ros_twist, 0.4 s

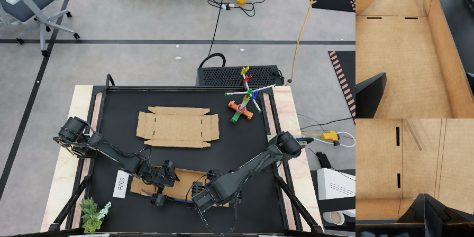R -208 -129 81, 0 -1 -100, -12 -99 1, 0. L -183 35 48, -31 -68 -66, -95 28 16, 80. Camera -294 19 1025, 42 0 -91, 1 -100 0

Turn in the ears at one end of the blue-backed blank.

right_twist: {linear: {x: -0.059, y: 0.000, z: -0.002}, angular: {x: 0.00, y: 0.00, z: 0.00}}
right_gripper: {position: 0.000}
left_twist: {linear: {x: 0.000, y: 0.000, z: 0.000}, angular: {x: 0.00, y: 0.00, z: 0.00}}
left_gripper: {position: 0.080}
